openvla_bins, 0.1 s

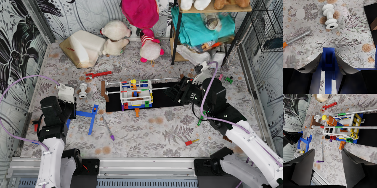R 116 -12 818, -62 -47 63, 69 6 72, 52. L -316 51 943, 4 -50 87, 98 17 5, 23. Camera 963, -3 -49 -87

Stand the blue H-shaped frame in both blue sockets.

109 124 127 109 130 145 137 140 115 110 146 126 146 0
